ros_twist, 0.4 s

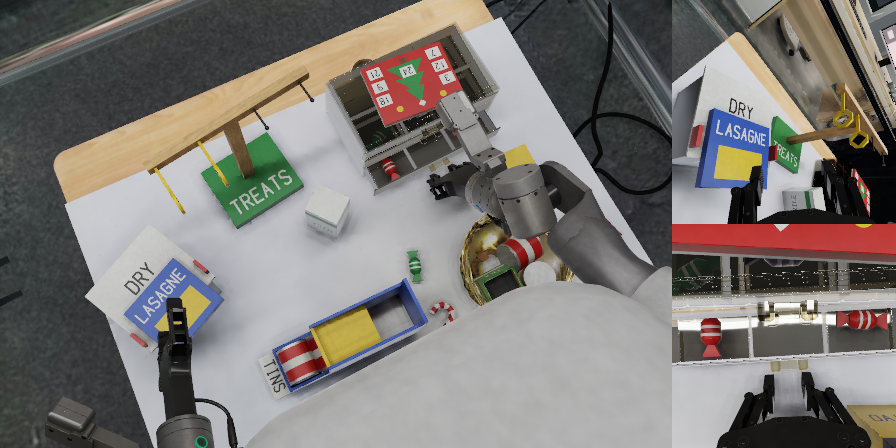R 367 -280 20, 50 1 -87, 2 -100 0, 26. L 298 168 213, 88 -14 -46, 34 -51 79, 56. Camera 123 31 1012, 24 -12 -96, -44 -90 0

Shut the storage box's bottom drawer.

right_twist: {linear: {x: 0.084, y: 0.001, z: 0.001}, angular: {x: 0.00, y: 0.00, z: 0.00}}
right_gripper: {position: 0.026}
left_twist: {linear: {x: -0.059, y: -0.021, z: -0.047}, angular: {x: -0.56, y: -0.41, z: 0.12}}
left_gripper: {position: 0.057}
